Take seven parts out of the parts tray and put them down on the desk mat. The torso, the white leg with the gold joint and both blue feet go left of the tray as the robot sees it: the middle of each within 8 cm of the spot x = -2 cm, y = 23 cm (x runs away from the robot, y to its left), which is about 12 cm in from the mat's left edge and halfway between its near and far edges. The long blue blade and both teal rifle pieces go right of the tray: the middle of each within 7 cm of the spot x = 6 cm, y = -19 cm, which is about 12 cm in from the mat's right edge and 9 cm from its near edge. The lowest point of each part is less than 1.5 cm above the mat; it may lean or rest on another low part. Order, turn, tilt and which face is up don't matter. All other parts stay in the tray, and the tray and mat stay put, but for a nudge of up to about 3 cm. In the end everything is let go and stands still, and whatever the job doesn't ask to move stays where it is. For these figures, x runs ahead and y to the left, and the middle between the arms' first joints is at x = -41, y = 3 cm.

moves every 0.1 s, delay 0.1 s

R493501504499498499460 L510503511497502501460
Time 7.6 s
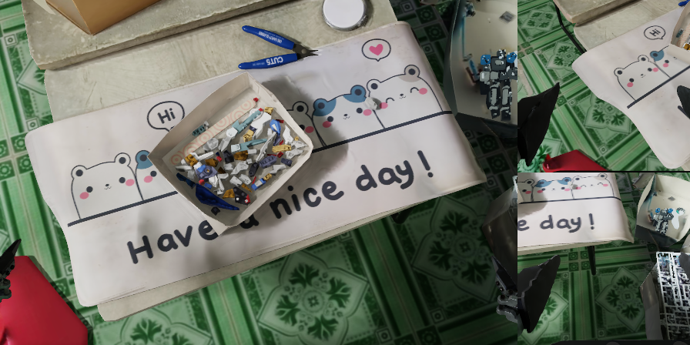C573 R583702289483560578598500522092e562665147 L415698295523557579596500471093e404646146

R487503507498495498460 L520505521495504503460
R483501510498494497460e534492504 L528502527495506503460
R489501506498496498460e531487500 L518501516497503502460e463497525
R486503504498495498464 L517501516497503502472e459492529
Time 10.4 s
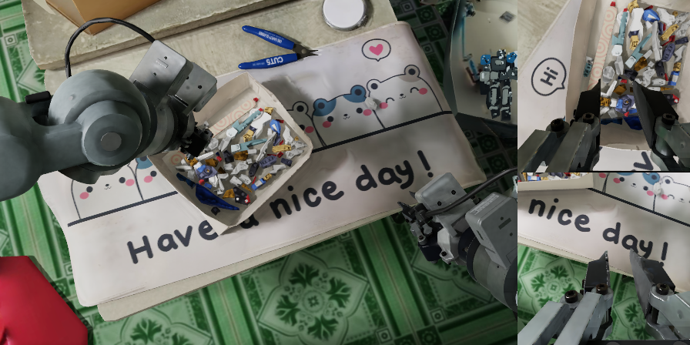C573 R547708305470579554579489560018e634629203 L481714332524592531579501438026e382622276

R486503503497495497500e503491534 L523513510497502502500e527492528
R486503504498495497500e503488537 L527513510497503502500e532488530
R492502503499497497500 L516508510498502502500
R492503502499497498500 L510510509
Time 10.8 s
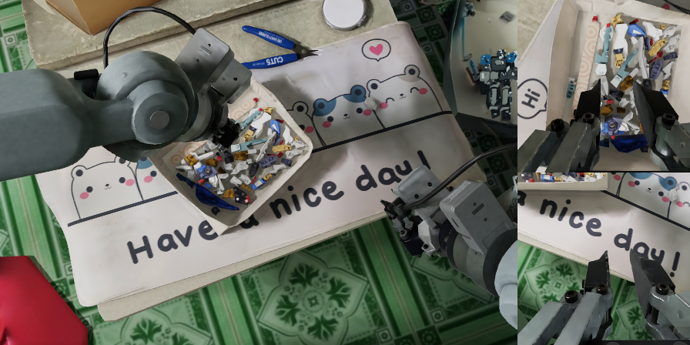C573 R542709306469581549575489565018e635627214 L490718335522594527576500436026e392619286

R492502502499497498500 L509512507e516491512
R493502502498498498500 L508512504e516486512
R494502501499498499500 L504509505
R495502502500498499500 L504507504
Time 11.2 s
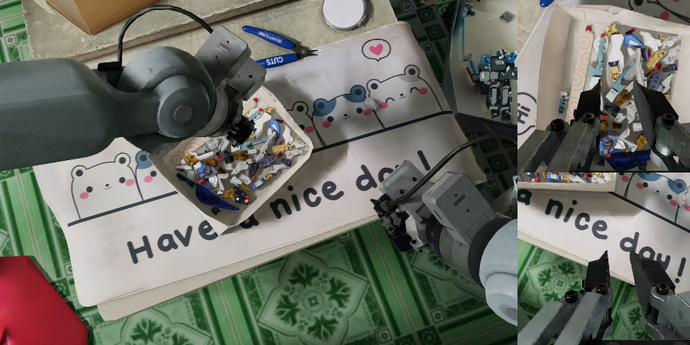C573 R539710307469583547573489568018e635625222 L494722337522594526576500435026e398616290

R496502501 L504507503e512487508
R496501501499499499500 L504506502e514481509
R497501500e499495510 L501504504
R497501501499498499500 L502504503
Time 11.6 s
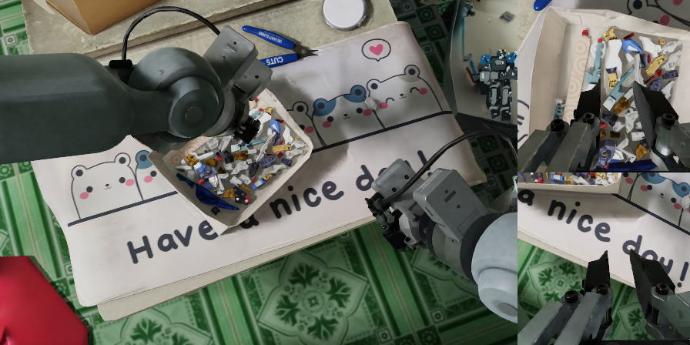C573 R537710307469583546571488569018e635624226 L496725338522594526576500435026e403612293

R497502500 L503505502e512488507
R498501500 L503504501e513484507
L500501502
hold
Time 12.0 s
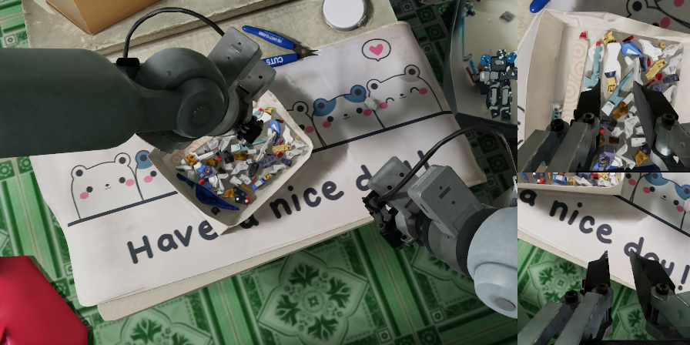C573 R536710307469584545570489570018e635623229 L497726339522594526576500435026e406608295

hold
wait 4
L502509503
L504516505
L503518505
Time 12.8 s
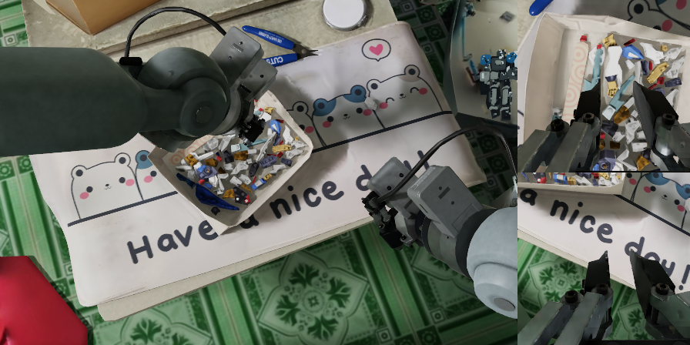C573 R536710307469584544570489570018e635623229 L498728340522594526576500435026e408608295

L501510503e512494505
L501507503e512491505
L500507504
L500508503
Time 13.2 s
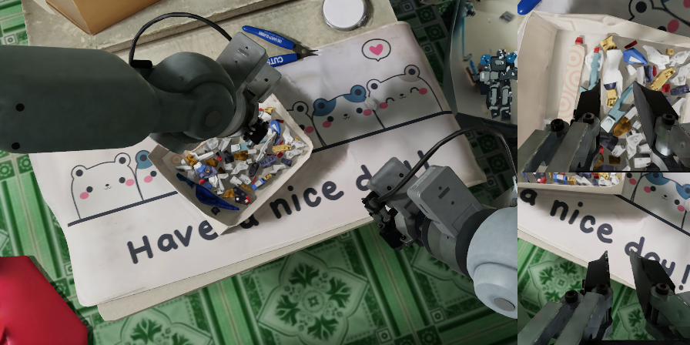C573 R536711307469584544570489570018e635623229 L499732341522594526576500435026e412609297

L501508502
L502507502e509496504
L500504501e509493503
L499503502
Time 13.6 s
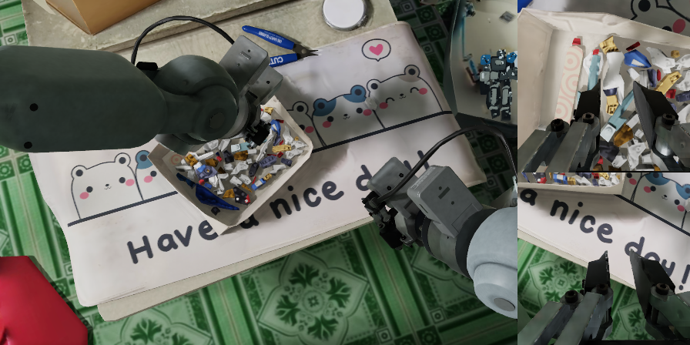C573 R536711307469584544570489570018e635623229 L500736341522594526576500435026e415609298

L500505503
L501506502
L500503501
hold
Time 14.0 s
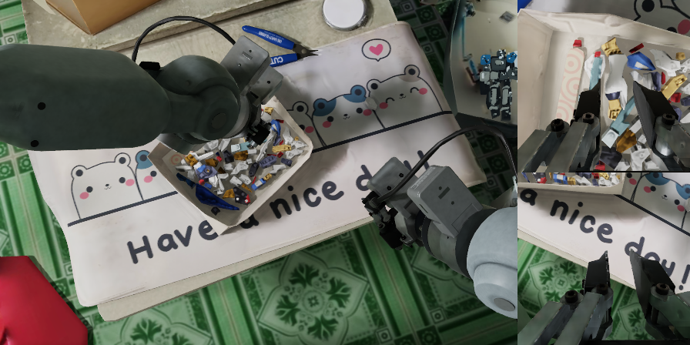C573 R536711307469584544570489570018e635623229 L500737342522594526576500435026e416609299

hold
hold
L500500500500500500474
L500500500500500500474
L500500500500500500484
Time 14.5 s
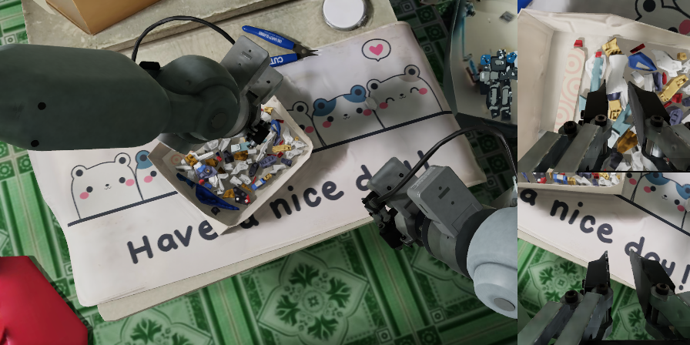C573 R536711307469584544570489570018e635623229 L500737342522594526576500436017e416609299

L500500500500500500484
L500500500500500500484
L500496500
L500491500
L500479500
L500470500
L492465498
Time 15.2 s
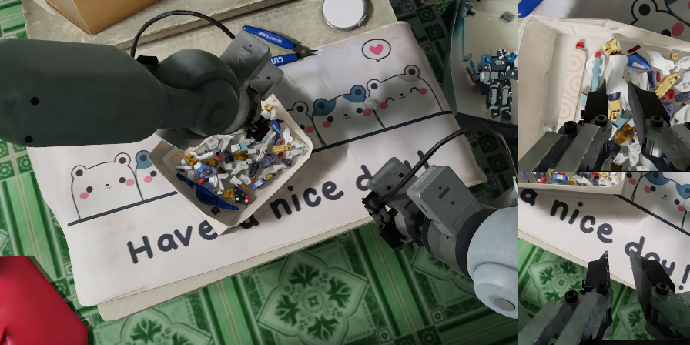C573 R536711307469584544570489570018e635623229 L500734342522594525576500435017e416607298

L484464493
L488479495e488479492
L498493496e499490498
L500501496
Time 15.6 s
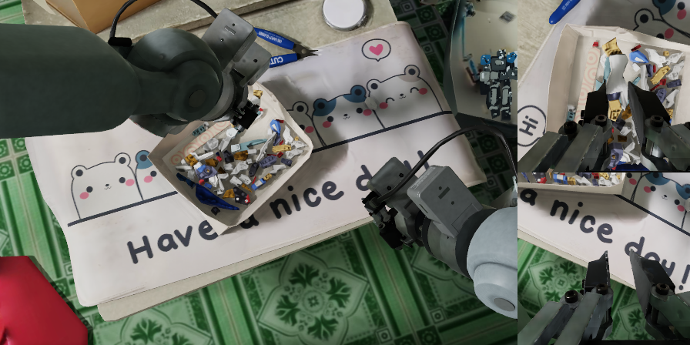C573 R536711307469584544570489570018e634623229 L496721342522594526577500436017e409597295

L500501498
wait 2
R490502500499498499500 L485500494
R480504500498495498500 L472499488500502500490
R475504501498493497500 L464499486
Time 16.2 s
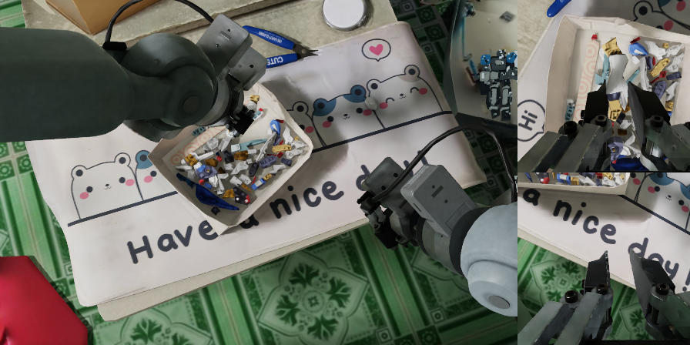C573 R533711307469585543569489572018e634622233 L492721340522594526576500435017e407597294

R486502502499496497500 L479499489
R486502502499497497500 L479499489
R481504500498496497500 L473497487500502500490e483486485
R476504500498494497500 L465498486e479484481
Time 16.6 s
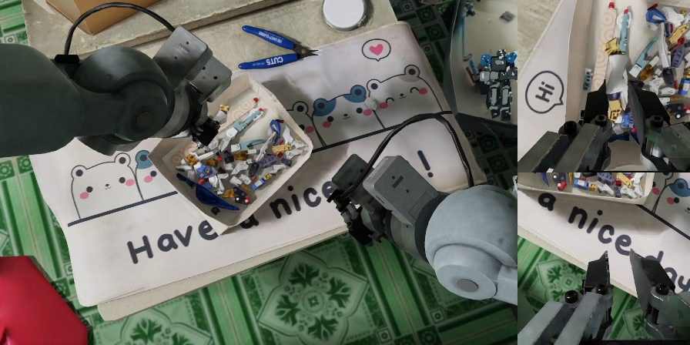C573 R525713307470587538564489576018e629619247 L481721336523594526575500434017e398594288

R486503501499496498500 L479499491
R486503502499496498500 L479499490499501500490
R481504501498495498500e480488531 L473498487
R475504501498494497500e475487536 L464499486500501500490
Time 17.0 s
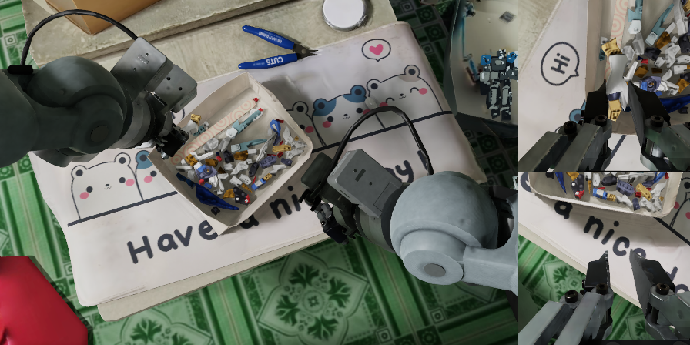C573 R518714307470589533558490581018e624617259 L470720332523594525573500432017e391590283

R486502502499497498500 L479500489e490490487
R486502502499497498500 L479499490e491489487
R481505501498496497500e475487527 L473497488
R475505501498494497500e468483532 L465499486500501500490
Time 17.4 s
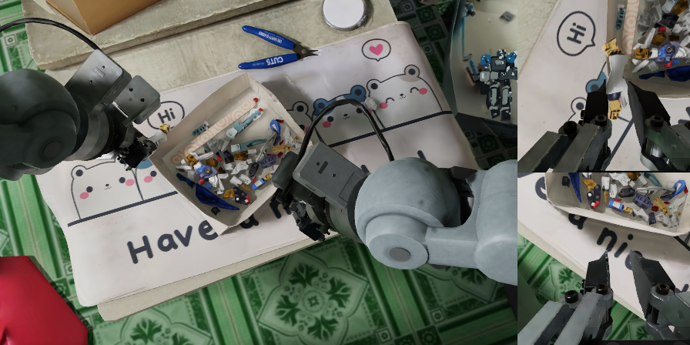C573 R510716307471591528553491584018e616614270 L459720328523594525572500431017e384587275

R486503504499496498500 L480499490
R486505503498497498500 L480502491
R481508501497496497500e470487523 L473504488500501499490e488496481
R476508501498494498500e464483526 L467507486e487496479
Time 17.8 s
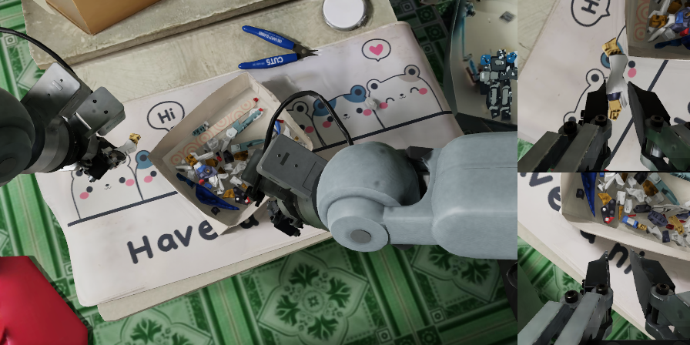C573 R502718307472593523547492588018e606610280 L449720324524594525571500430017e378587267

R478511505498494497500 L472515488499501500490
R481515504498494497500 L480521491
R485511504499496498500 L485517494
R492509502e476484511 L492516498500500500490
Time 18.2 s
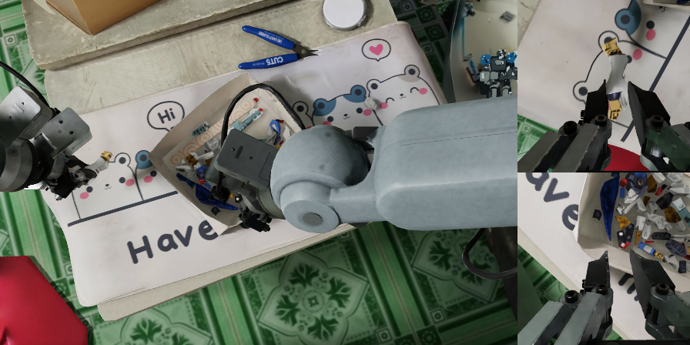C573 R494722308474595519539493592018e593606289 L439726320524594523570499429017e374587263

R495507501499499500500e477478509 L497517500
R500506503 L498517499
R500506504 L500512501
R498505501e482485505 L499509502
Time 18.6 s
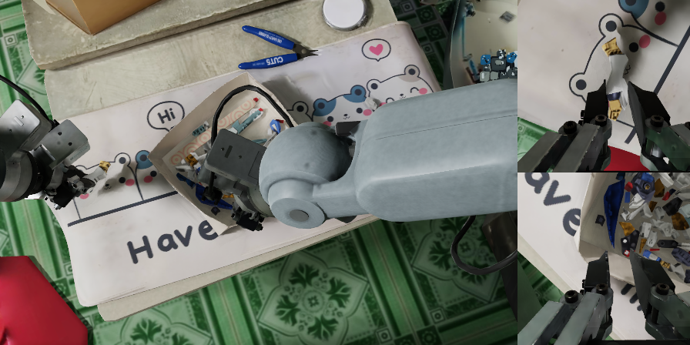C573 R492725309474595517538493592018e586601293 L437733319525594523570499429017e375591265

R497504500499500499500e478479506 L499508502
R500503502 L499506503
R499502503 L499505502
R499503500e487487502 L500505502
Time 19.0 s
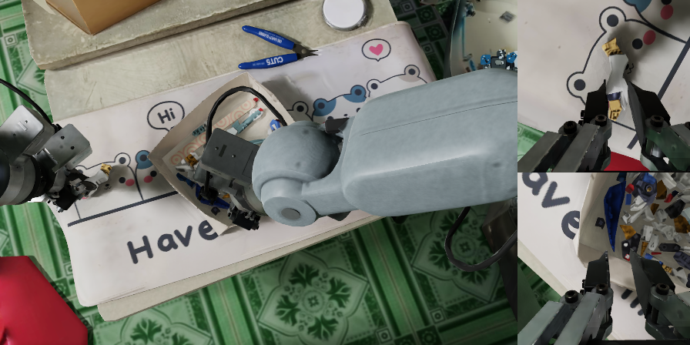C573 R491726309475595517538494592018e580596294 L437736319525594523570499429017e375593267

R498503500e484484502 L500506502501501501490
R500502501 L500505502e498507500
L499502502e497505497
L499500502
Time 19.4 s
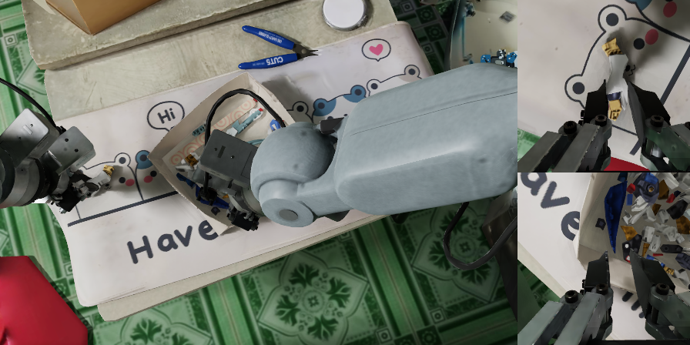C573 R491727309475595517538494592018e576593295 L437738319524594523569500428017e376594268

hold
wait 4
R497509501500499500500 L499500500500500500514
R494516503 L499500500500500500508
R494517502 L499500500500500500505
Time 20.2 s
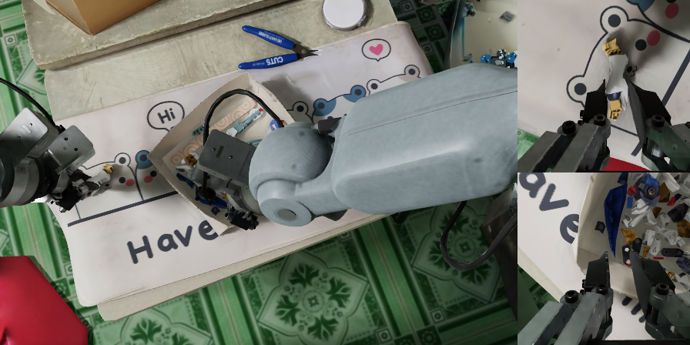C573 R490729309475595516537494593018e575594296 L437738320524594524569500428021e375595268

R496510502
R498508502
R499509502
R500510500
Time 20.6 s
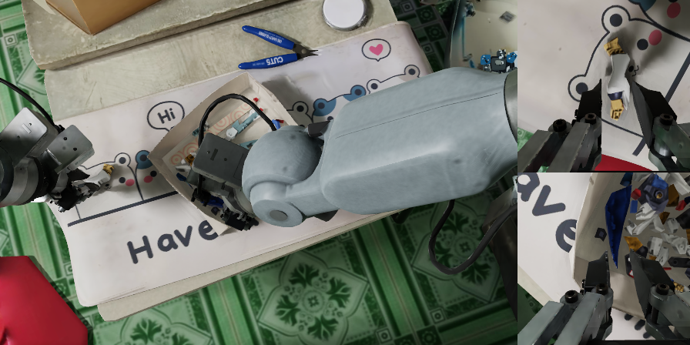C573 R488733310475595516537494593018e572598297 L437738320524594524569500428024e375595268

R500508500
R500506501
R500504501
R500504500
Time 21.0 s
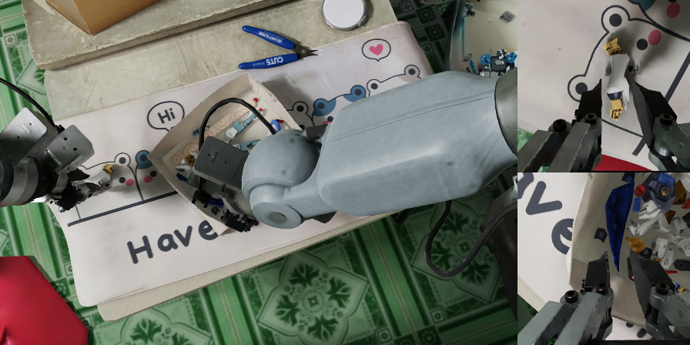C573 R488737310475595516537494593018e571600298 L437738320524594524569500428024e375595267

R499505500
R499506500
R500504500
R500502500
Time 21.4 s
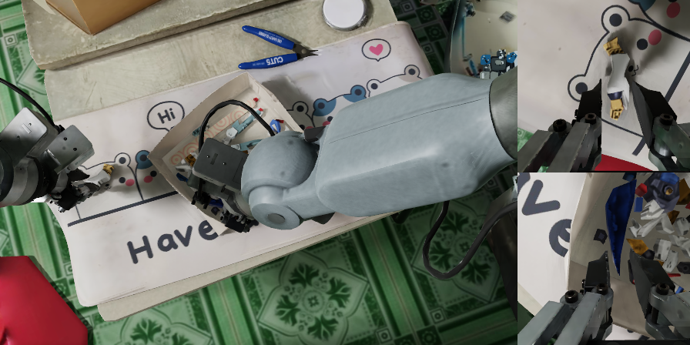C573 R488738311475595516537494593018e571601298 L437738320524594524569500428024e375595267

hold
hold
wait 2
R500500500500500500483
R500500500500500500483
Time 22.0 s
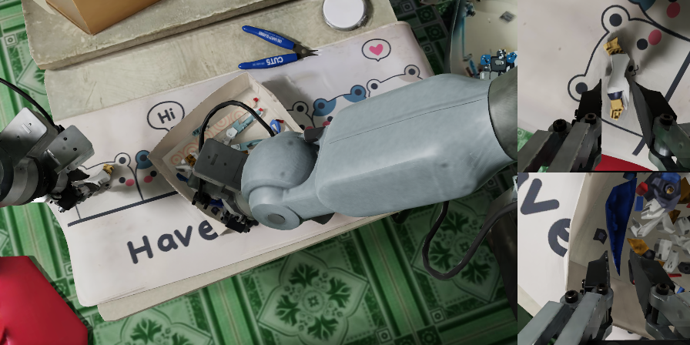C573 R488739311475595516537494593015e571602298 L437738320524594524569500428024e375595267

R500500500500500500489
R500500500500500500492
R500500500500500500492
R500500500500500500492
R500495500 L500496500
R500491500 L500492500
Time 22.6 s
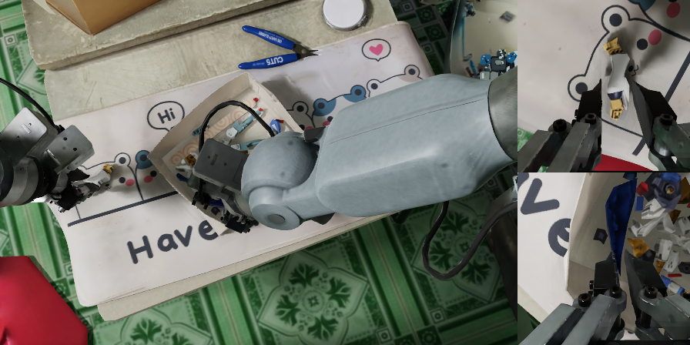C573 R488739311475595516537494593009e571601298 L437738320524594524569500428024e375594267

R500479500 L501481500
R499469500 L501471499
R507463503 L503464500
R516463503 L503462500
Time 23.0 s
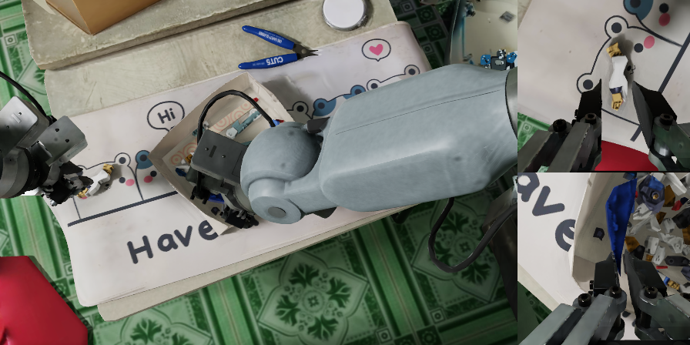C573 R489730311476596516537494593009e573596297 L436729320524594524569501428024e373590262

R512477503 L503477499
R503492500 L502492500
R500499498 L500501497
hold
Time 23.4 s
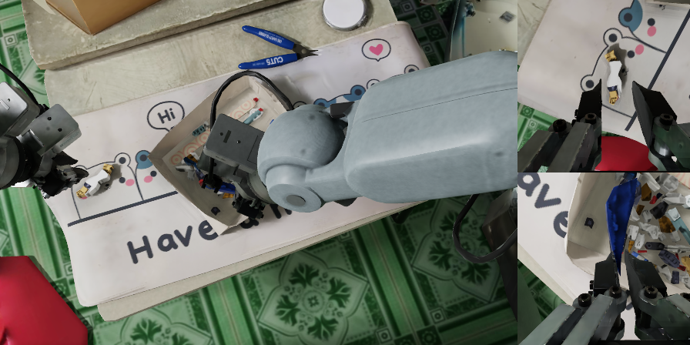C573 R492723312475595517537493593009e578589293 L437721320524594524569501428024e371586258

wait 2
R515498502500497500492 L512499499500501500491
R529498505500494500492 L524499499500502500491
R539499509500495500492 L531498499500503500493
R524499505e504482492 L519499499
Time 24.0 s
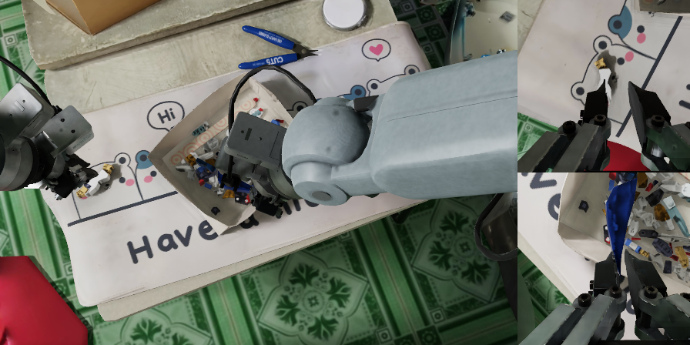C573 R497722312474595515532494595009e582588291 L441721319524594523569500427018e372586260

R524499505500497500492e501481493 L518499499
R530499506500494499492 L523499499501502500500e515494519
R540500509500495499492 L531498498501503500500e519493523
R524499507 L517499498
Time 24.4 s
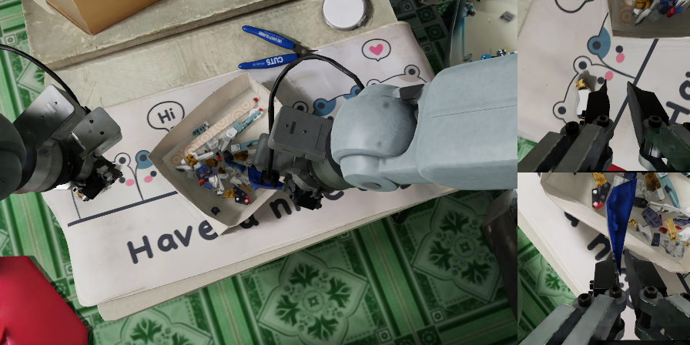C573 R510722314473595512524495597009e587581287 L451721319525594523567500426016e378585267

R524499508501498499492 L518499498500502500500
R529498507500495500492 L524499500500502501500
R538499510500495500492 L530498499500503501500
R525499509 L519498499
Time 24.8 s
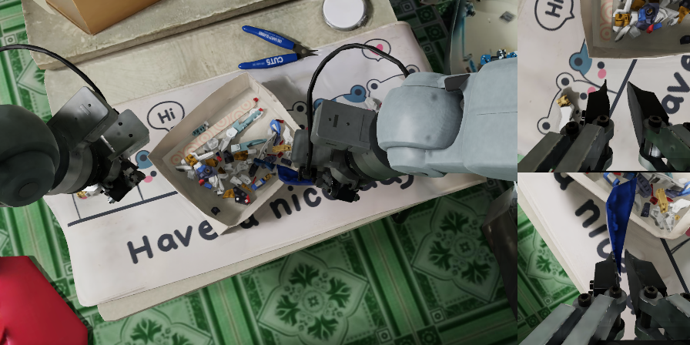C573 R521722315472595510517495598009e592578282 L460720318525594523565501424016e383584273

R525499508501498500492 L518499499501502500500
R530498507500495500492 L523499499501502500500
R539499510500495499492e522501485 L530498497500503500500
R524498509e517503490 L519499499
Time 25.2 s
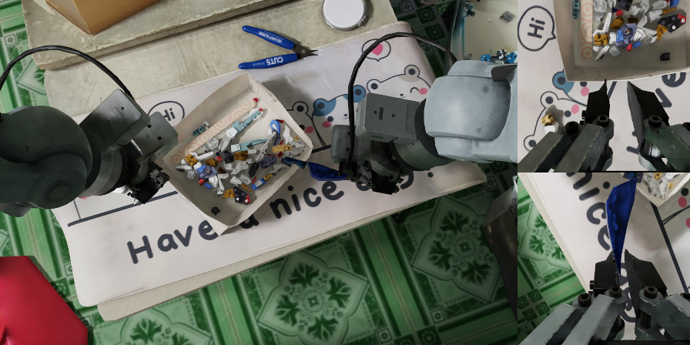C573 R533721317471595508510495599009e597576278 L468720317525594522563501423016e388585278

R523498508501498500492 L519499500501502500500
R529498508500495500492 L524500499501502500500
R539499511500495500492 L530498499500503500500
R525499509e513503491 L518499499e516498511
